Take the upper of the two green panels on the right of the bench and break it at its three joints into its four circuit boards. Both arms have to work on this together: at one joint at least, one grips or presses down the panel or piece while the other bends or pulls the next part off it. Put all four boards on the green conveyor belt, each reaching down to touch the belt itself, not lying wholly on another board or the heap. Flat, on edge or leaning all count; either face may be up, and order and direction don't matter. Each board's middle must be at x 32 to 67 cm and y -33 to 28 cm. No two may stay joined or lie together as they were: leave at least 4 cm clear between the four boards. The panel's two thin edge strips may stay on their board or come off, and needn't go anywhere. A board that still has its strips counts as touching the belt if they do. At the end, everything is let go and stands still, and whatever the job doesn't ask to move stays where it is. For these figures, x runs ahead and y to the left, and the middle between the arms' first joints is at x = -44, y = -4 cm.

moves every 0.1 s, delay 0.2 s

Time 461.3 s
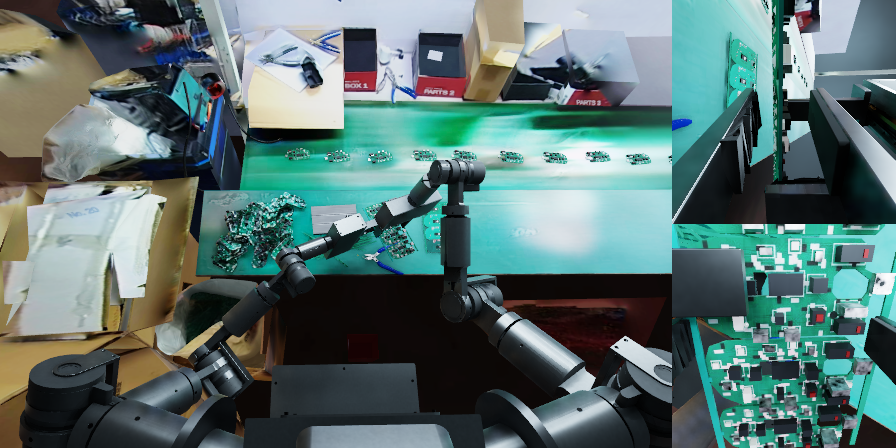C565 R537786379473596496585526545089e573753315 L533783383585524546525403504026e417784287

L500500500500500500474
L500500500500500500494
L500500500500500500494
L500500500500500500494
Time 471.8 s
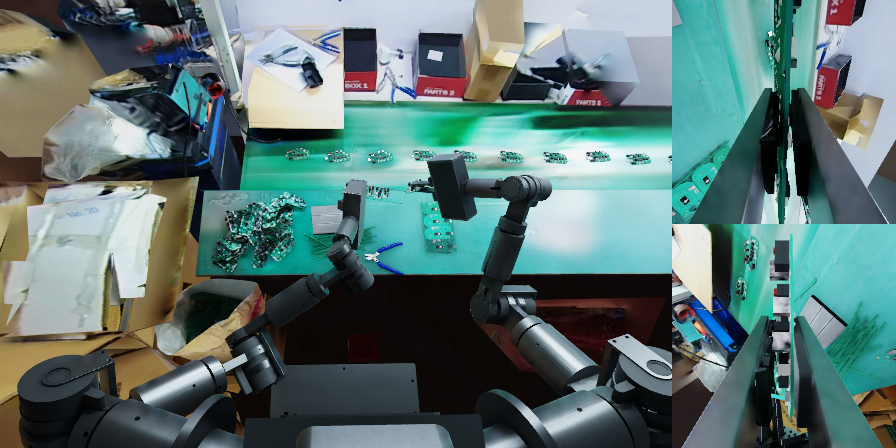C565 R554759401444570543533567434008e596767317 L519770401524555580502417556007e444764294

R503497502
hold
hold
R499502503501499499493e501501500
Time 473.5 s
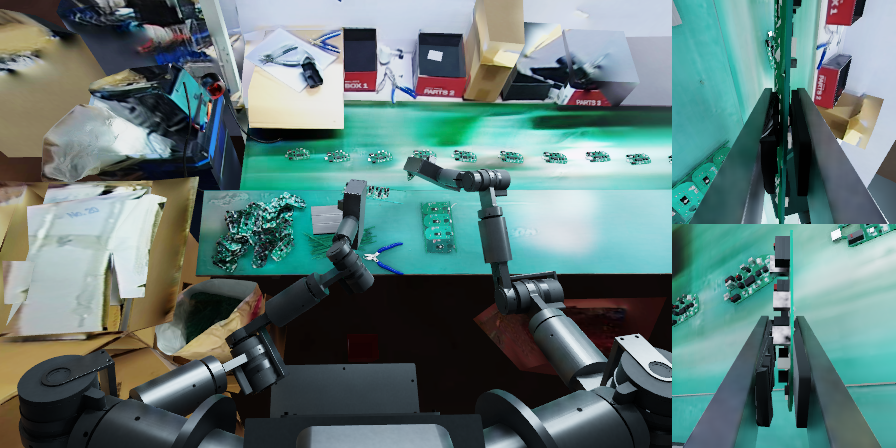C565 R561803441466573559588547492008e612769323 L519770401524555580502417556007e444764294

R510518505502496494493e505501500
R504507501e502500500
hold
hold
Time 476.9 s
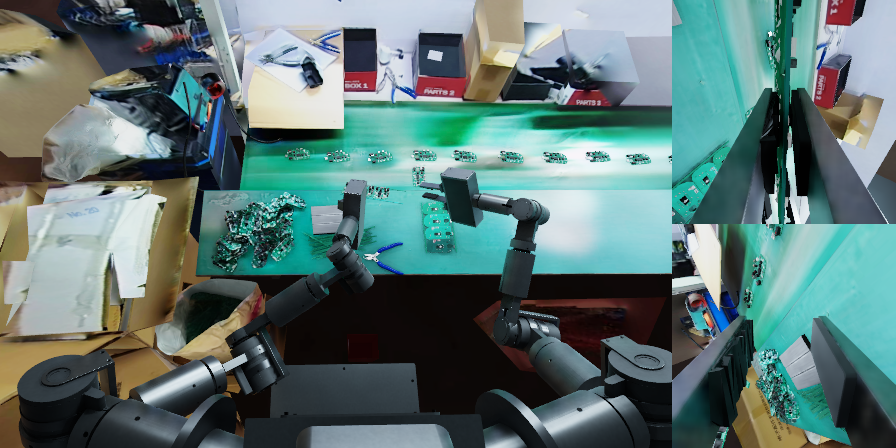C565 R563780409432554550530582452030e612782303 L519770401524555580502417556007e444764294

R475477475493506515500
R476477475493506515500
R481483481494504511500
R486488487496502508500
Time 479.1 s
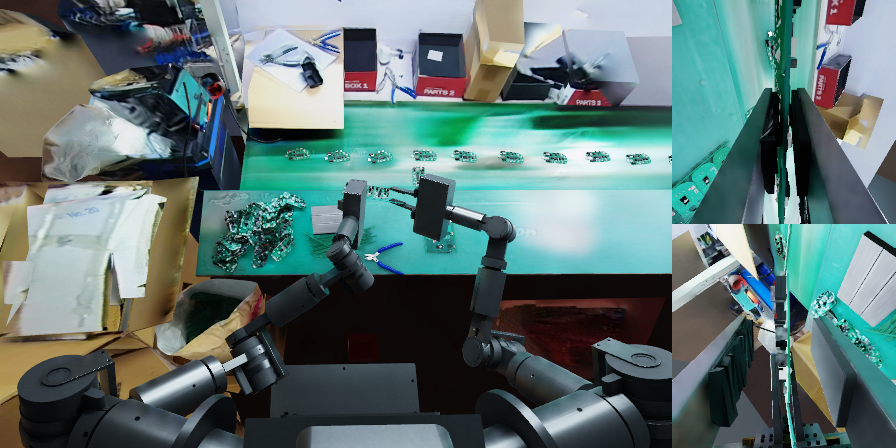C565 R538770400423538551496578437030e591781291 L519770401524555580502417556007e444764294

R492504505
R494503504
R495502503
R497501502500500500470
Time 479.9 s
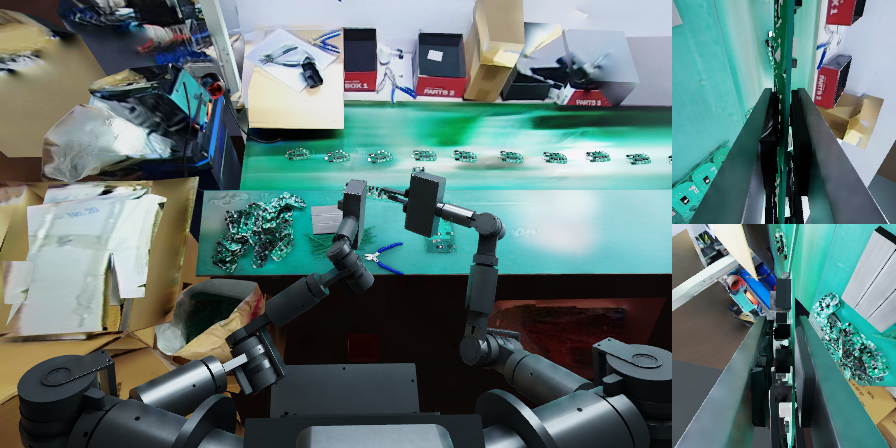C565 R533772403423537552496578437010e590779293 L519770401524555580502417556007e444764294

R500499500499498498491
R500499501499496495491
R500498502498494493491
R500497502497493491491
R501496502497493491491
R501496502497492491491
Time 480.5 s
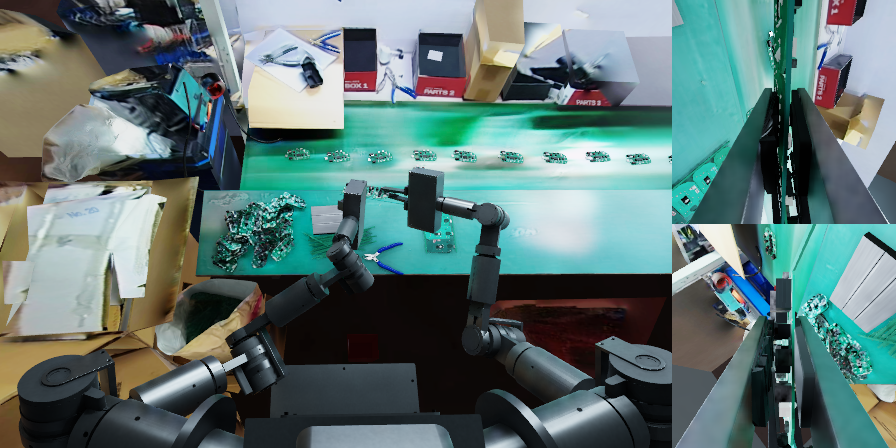C565 R533772404423545545507576435010e591777300 L519770401524555580502417556007e444764294

R501497503497492491491
R501496503498493491491
R506494502498495493491
R511493501499496496491
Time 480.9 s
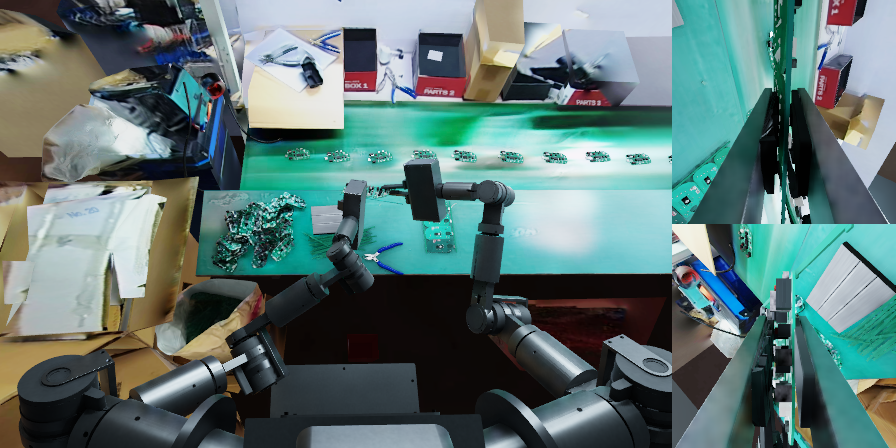C565 R533771404426558533526571434010e594771312 L519770401524555580502417556007e444764294

R507496501
R514490502
R525483501
R526481503
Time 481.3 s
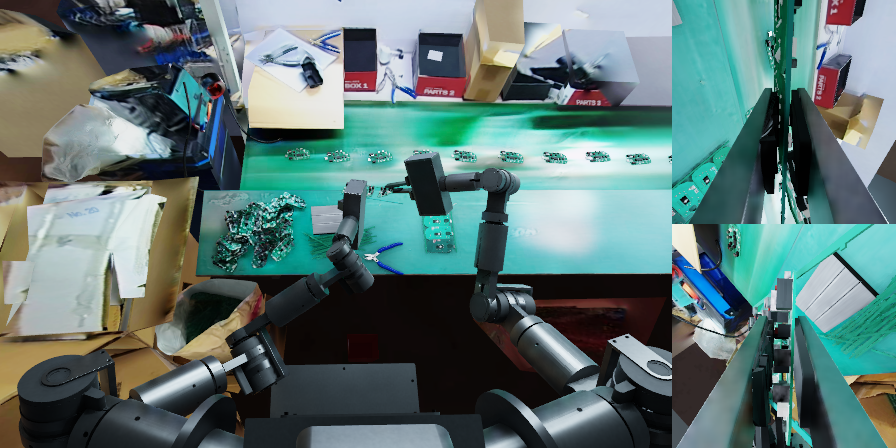C565 R537769404428563528533568434010e596767318 L519770401524555580502417556007e444764294

R522482503
R512490502
R503498501
hold
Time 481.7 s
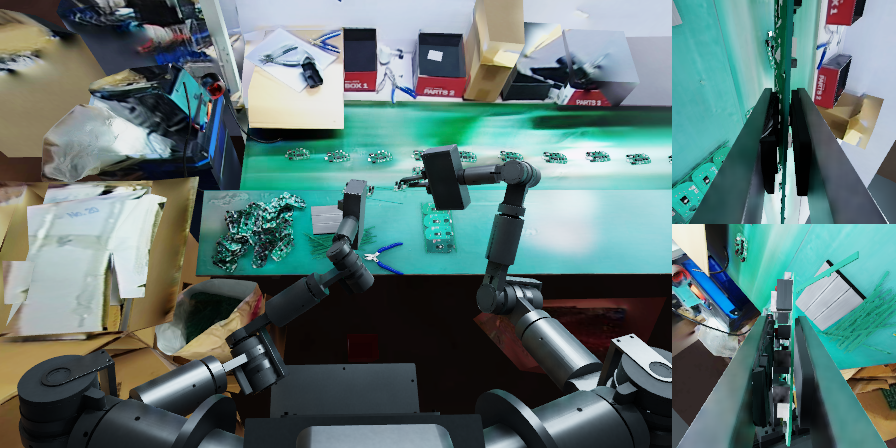C565 R546762405428563528533568434010e600765322 L519770401524555580502417556007e444764294

hold
R500502504500501499491e499499501
R499509516503501497491e498497502
R498518529506500495491e496495504
R498527538508500491491e495492506
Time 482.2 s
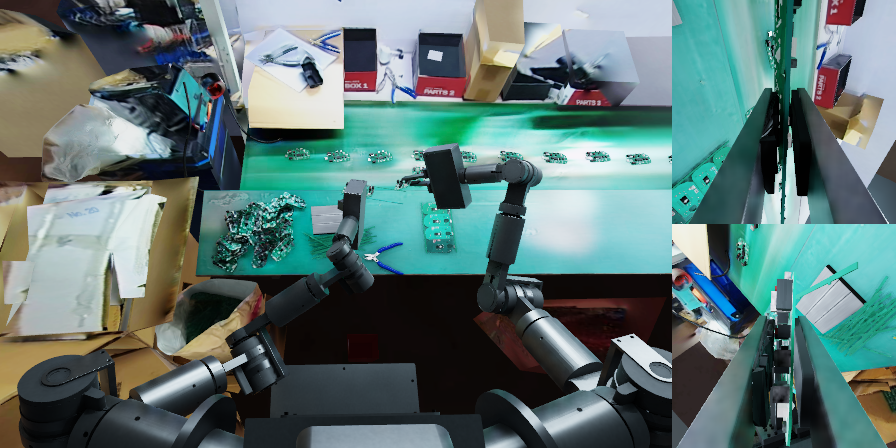C565 R547762407429564530533568435010e600764323 L519770401524555580502417556007e444764294

R498535543510499487491e494490507
R498543544511496484491e493488508
R498547543512494481491e492486509
R497549538513491479491e492486508
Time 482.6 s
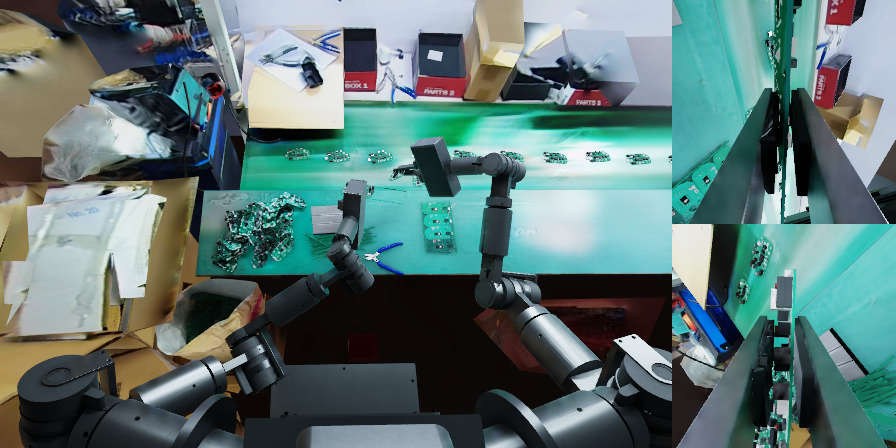C565 R546776425440570539546570445010e598761325 L519770401524555580502417556007e444764294

R496549531514488477491e492486508
R494545525513486477491e493486507
R493537519512484478491e494486507
R491529514512484480491e494488506
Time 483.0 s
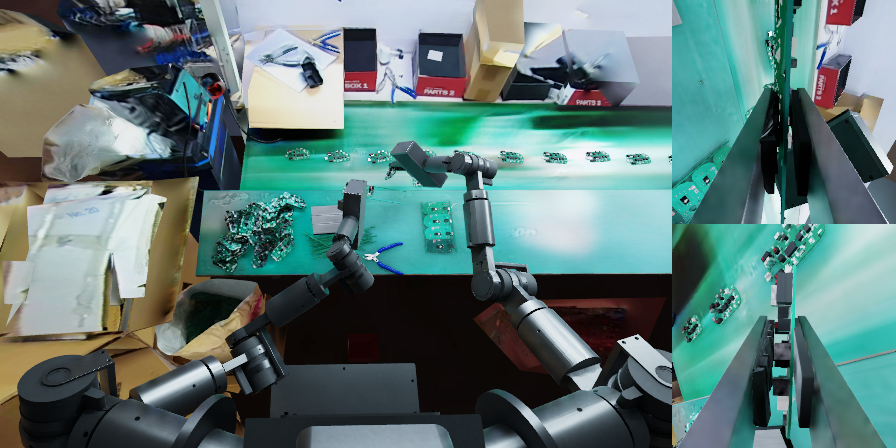C565 R545798442458577548575559470009e594755328 L519770401524555580502417556007e444764294

R490523509510486483491e495491504
R492515506508489488491e496493503
R495508503504494493491e498496501
R497503500501498498491e499498501
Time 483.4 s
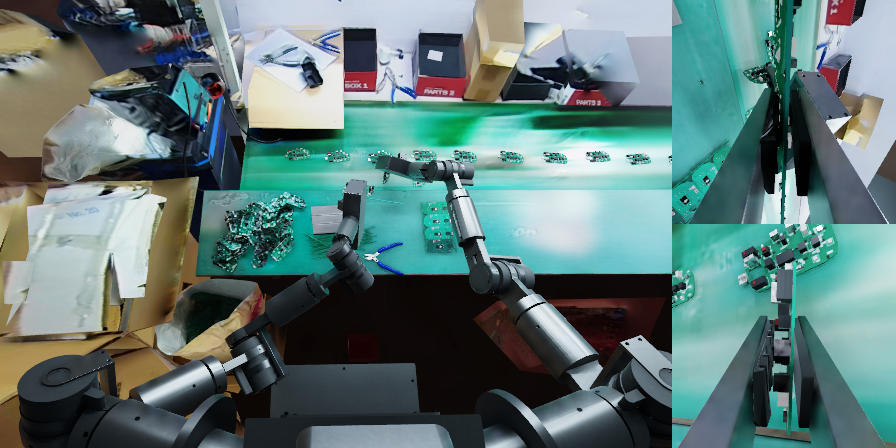C565 R542811448469579554592538497009e592750331 L519770401524555580502417556007e444764294

hold
hold
hold
hold
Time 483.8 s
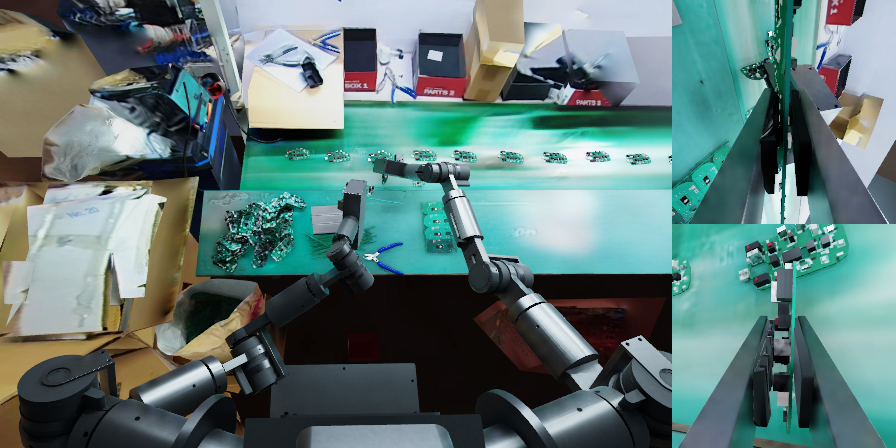C565 R540812448470578554594535502009e591749331 L519770401524555580502417556007e444764295

R500500500500500500521 L500500500505512518494
R500500500500500500521 L500500500511524536494
R500500500500500500508 L499500501513527539494
L499500501513527539494e475495533
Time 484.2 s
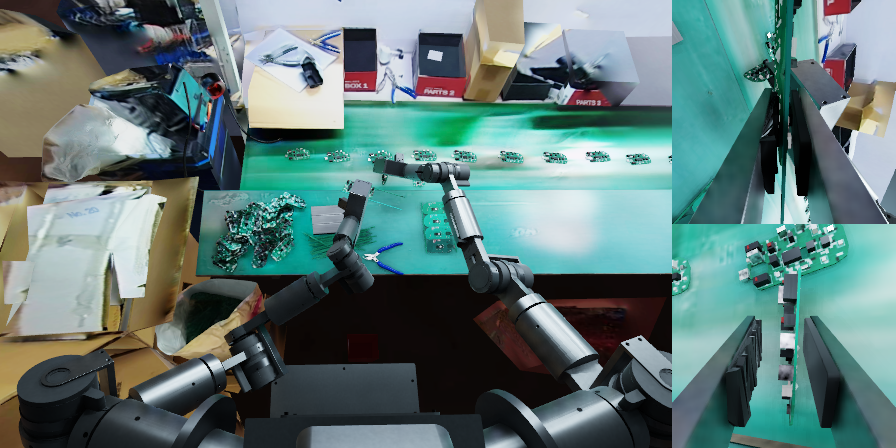C565 R540812448470578554594535502026e591749331 L520770401524555580527417549007e442763297

L499499501513527539494e474491536
L498498502514527539494
L499499501514527539494
L499499501514527539494
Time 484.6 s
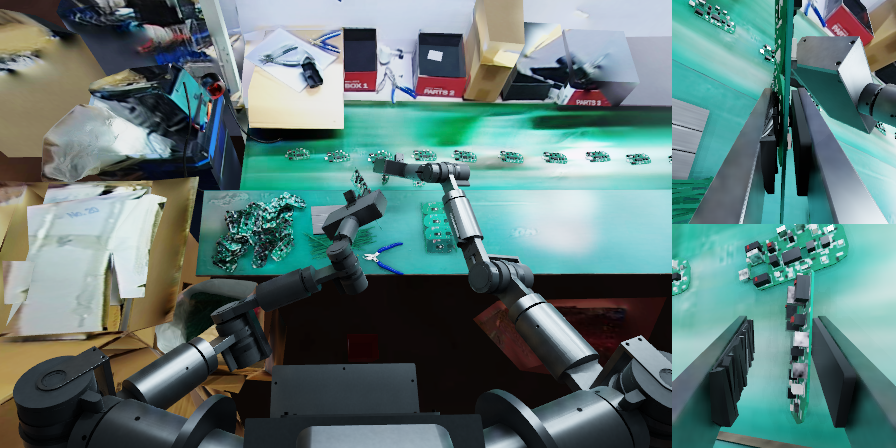C565 R540812448470578554594535502030e591749331 L519770401524555580585448510007e434760309

L499499502513527539494e485483526
L499500502513527539494e486480527
L499499502514527539494
L499499501513526539494
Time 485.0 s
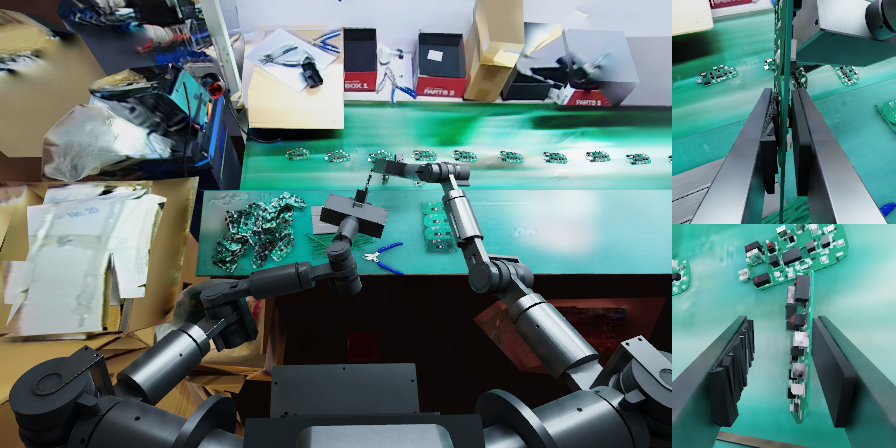C565 R540812448470578554594535502030e591749331 L519770401525555580593509464007e427755319

L499498501513526539494
L499499501513527539494
L499500501513527539494
L499499502514527539494
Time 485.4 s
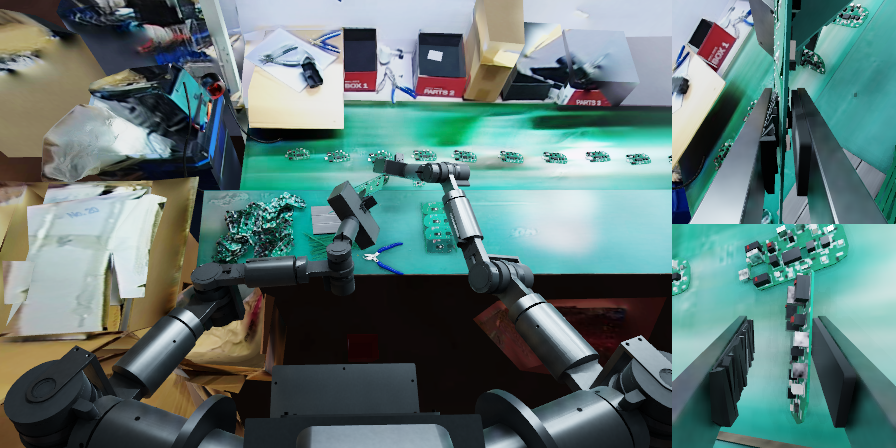C565 R540812448470578554594535502030e591749331 L519770401525555580547565440007e423746328

L499499501508515521494
L499498501501502503494
hold
hold
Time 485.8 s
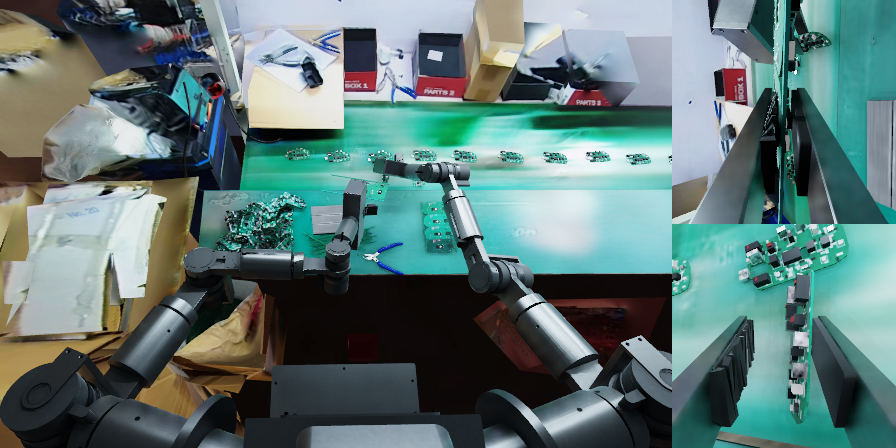C565 R540812448470578554594535502030e591749331 L519770401525555580498583444007e420739333

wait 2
R502495497
R504490493
R505484488
R507479484
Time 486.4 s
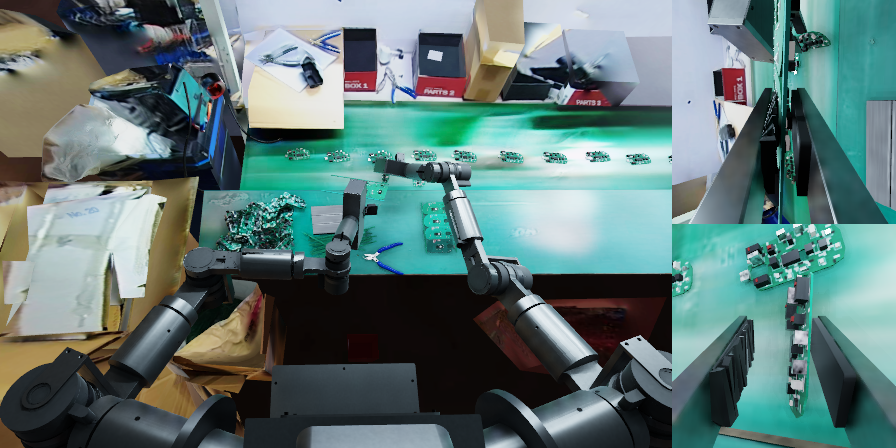C565 R541810447470578554594535502030e591751329 L519769401525555580498583444007e420738333

R509479482499502504500
R509480480498505508500
R509483479498507512500
R508485479498508515500
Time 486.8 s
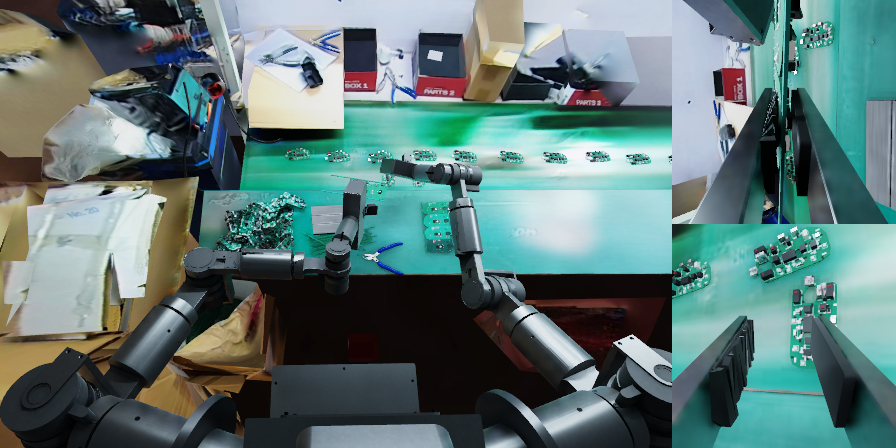C565 R545801440468578554592539499030e588758322 L519769401525555580498583444007e420738333

R509486478497509516500
R508486477496509516500
R509487477496509515500
R509486478497509515500
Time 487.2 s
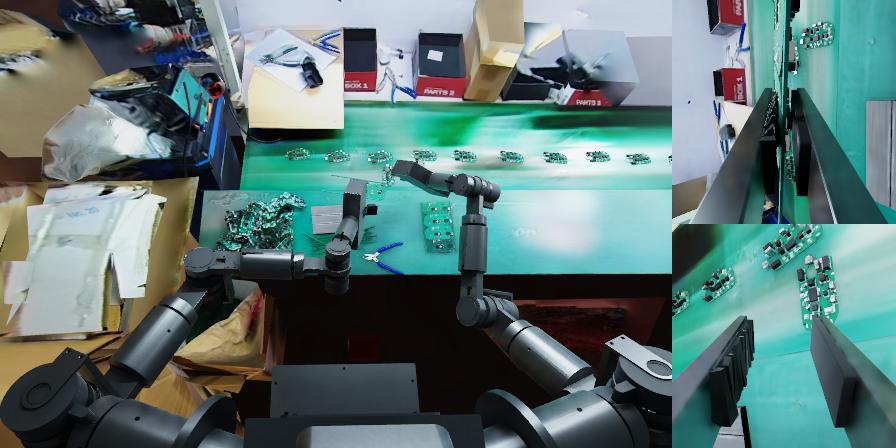C565 R549794430458572555580558486030e585765312 L519769401525555580498583444007e420738333

R509485478497509515500
R508487477496508515500
R507486477497508516500
R507485477497509516500e499512478
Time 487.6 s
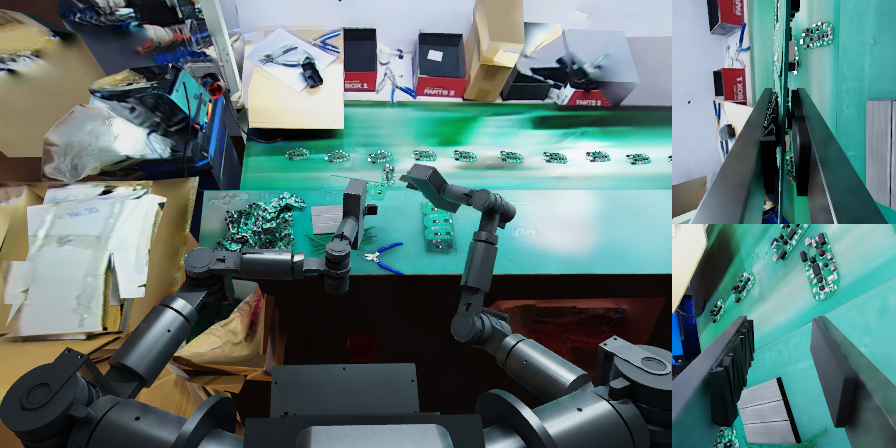C565 R553787420449564558561574472030e582770303 L519769401525555580498583444007e420738333

R498481473496509515500e496511475
R489478470497508514500
R481475468497508515500
R477473466496508516500
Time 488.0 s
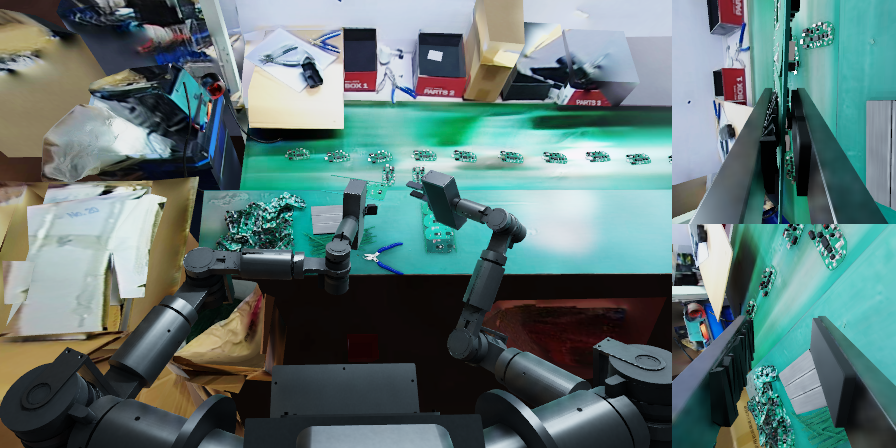C565 R553779409443554562537584461030e579773292 L519769401525555580498583444007e420738333

R475472465496508516500e489505463
R477472465497508515500e495508461
R483483473498505510500
R487486481498504508500
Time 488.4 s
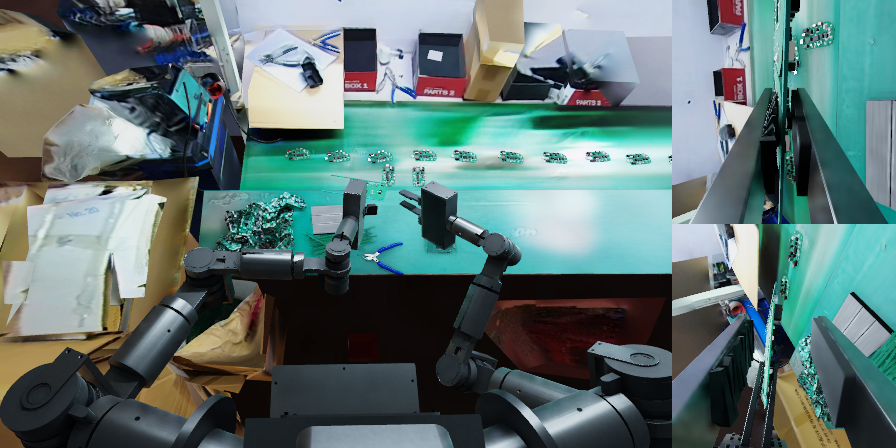C565 R544766395440543567510588453030e571773278 L519769401525555580498583444007e420738333

R494493490499502504500e504505490
R498499498e511509500
hold
hold
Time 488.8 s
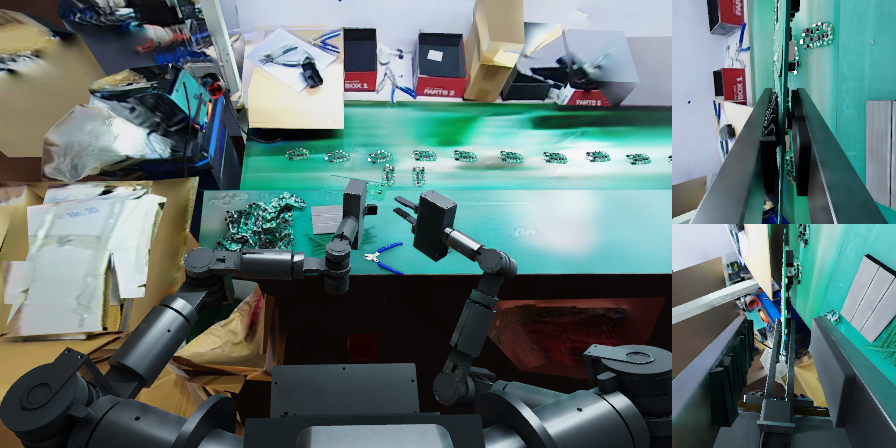C565 R540761388439539569500587451030e569774269 L519769401525555580498583444007e420738333

hold
R498501502
R496503505
R494504507e517512507
R493505508e523516509
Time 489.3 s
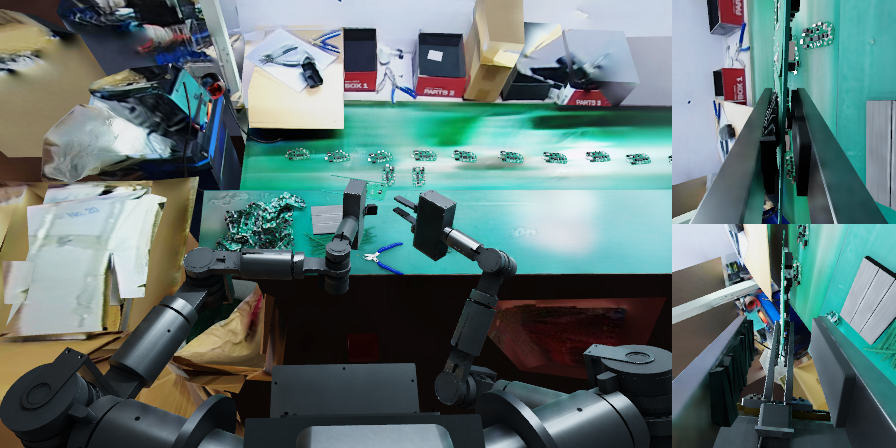C565 R540762389439539569500587451030e571775270 L519769401525555580498583444007e420738333

R494506509
R493505509
R492505508e518510510
R492505508e523513511
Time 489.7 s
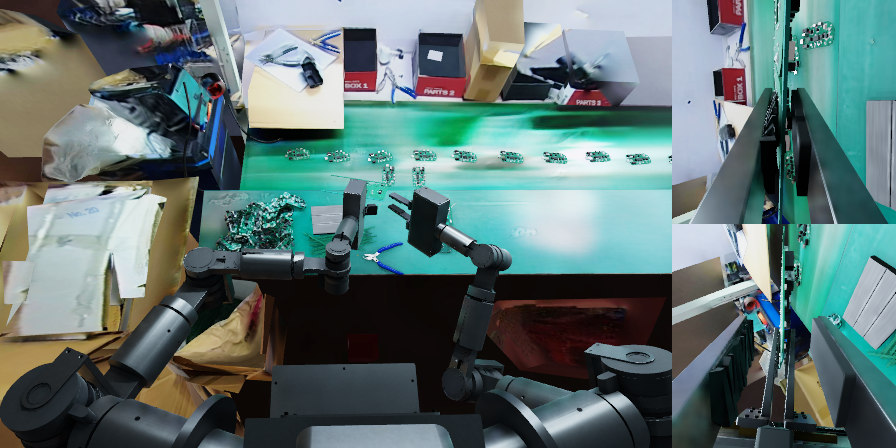C565 R536764392439539569500587451030e576778273 L519769401525555580498583444007e420738333

R494506509
R493505509
R492505508e511504509
R492505508e514506511
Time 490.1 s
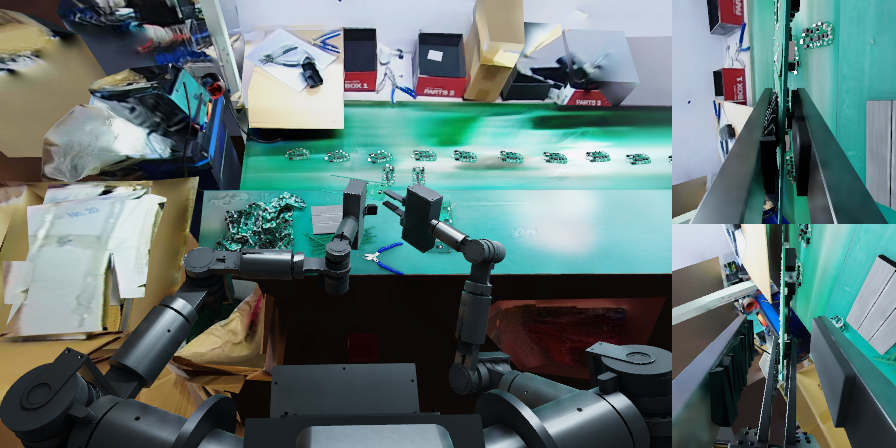C565 R533766396439539569500587451030e582781276 L519769401525555580498583444007e420738333

R494505509
R494504508
R495503506
R496502504e510503507
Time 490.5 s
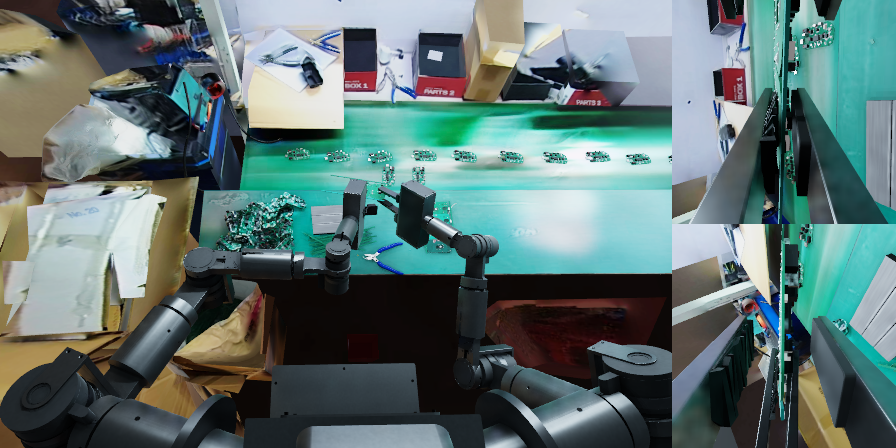C565 R530768400439539569500587451030e585782280 L519769401525555580498583444007e420738333

R498501502500500500470e510504506
R501501501500500499470
R500500500500500500493
R500500500500500500493
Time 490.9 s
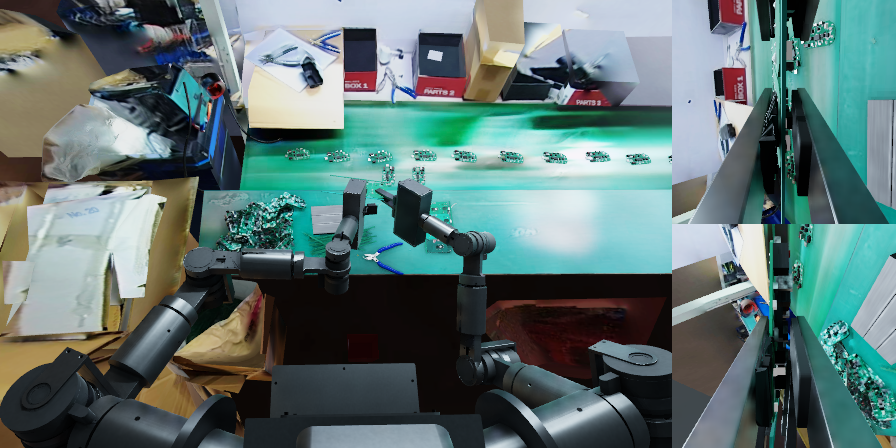C565 R528769401439539569500587451008e587783282 L518769402525555580498583444007e420738333

R500500500500500500493
R500499500499498497493
R500498501498497494493
R501497502498495491493
R501497501497494489493e506492530
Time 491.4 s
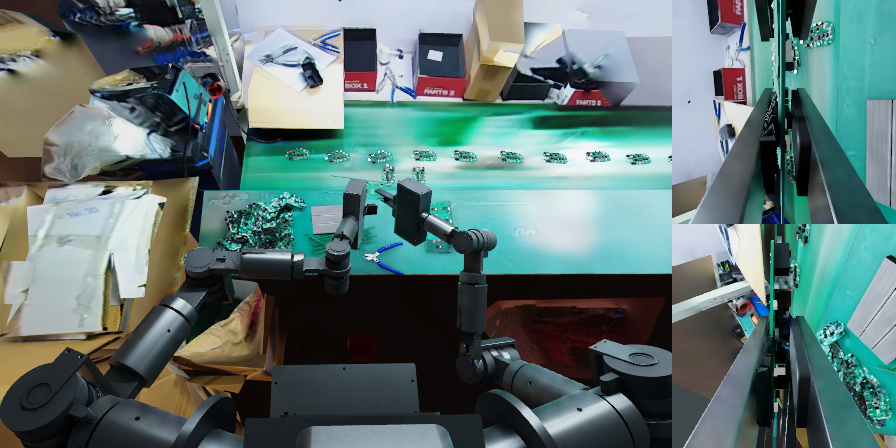C565 R528769401439542567504586450008e587782284 L519769402525555580498583444007e420738333

R500495503497494489493
R501496503497494489493
R501495503498494489493
R501495503498494490493
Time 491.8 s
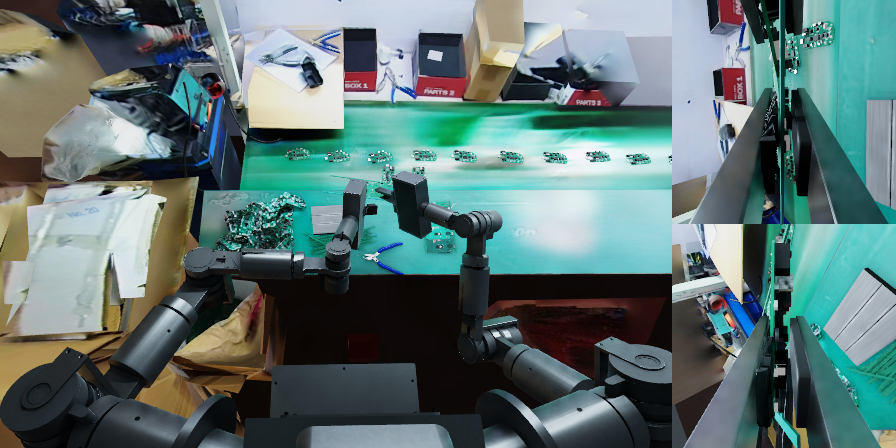C565 R529768401441555559523581447008e588778296 L519769402525555580498583444007e420738333

R510491502499496494493
R518487502500499498493
R524477509
R528468514
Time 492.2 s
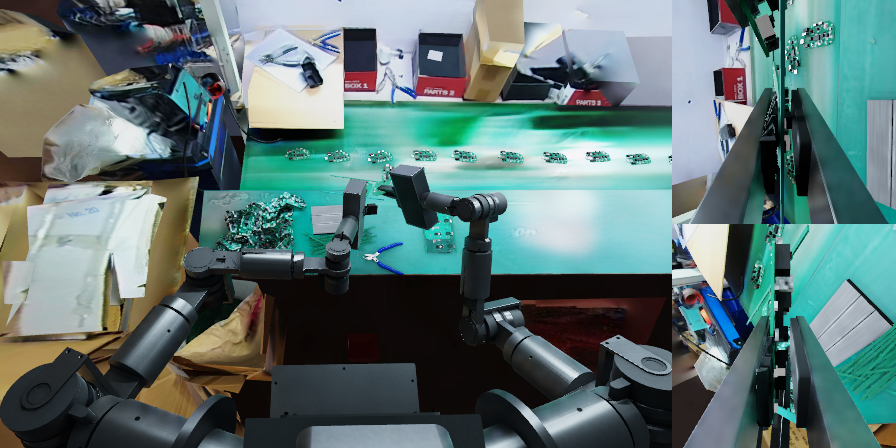C565 R531766402444564553536576446008e589772306 L519769402525555580498583444007e420738333

R529463516
R530462517
R525468515
R520473513
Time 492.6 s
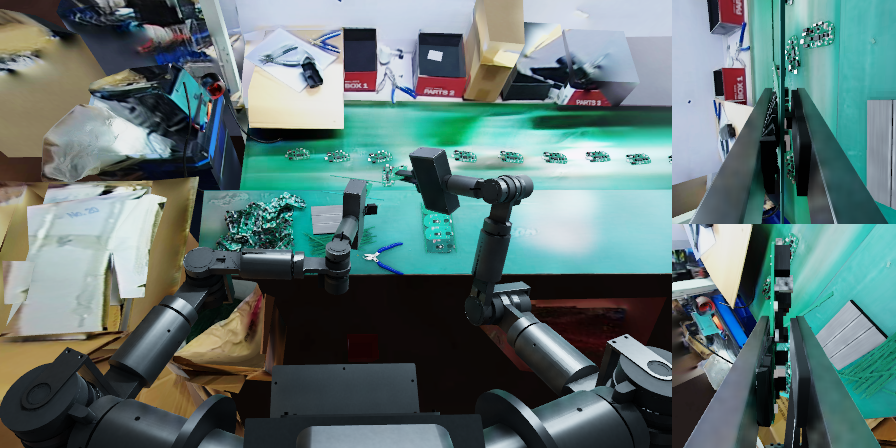C565 R543752408445564553536576446008e592766317 L519769402525555580498583444007e420738333

R511486507
R503497502
hold
hold
